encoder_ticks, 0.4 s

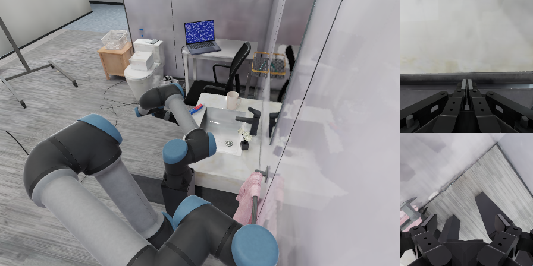R joints -203 -117 116 -89 -91 17, 324 -245 878, -1 0 -100, -64 -77 1, 85. L joints -230 -172 -53 -116 42 166, -125 900 378, 97 0 -22, 0 -100 -2, 1. Camera 269 -397 1557, -16 70 -69, 97 23 0
-261,714,3372,1039,1018,2238,85,-572,89,1450,733,2520,3935,1

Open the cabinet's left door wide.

-261,714,3372,1039,1018,2238,85,-579,77,1468,715,2509,3933,0
